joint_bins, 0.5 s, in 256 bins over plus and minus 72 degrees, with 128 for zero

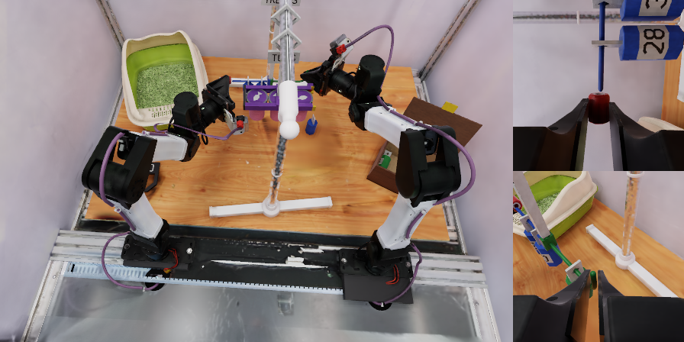R joints 12 104 67 33 -41 0, 482 -85 239, 60 80 -5, 80 -60 -4, 6. L joints -16 94 39 54 21 92, 446 145 222, 79 -61 -3, -1 3 -100, 22. Camera -193 27 921, 46 2 -89, 6 -100 1

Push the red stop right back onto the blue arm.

128 128 128 128 128 128 0 126 126 126 128 122 129 15
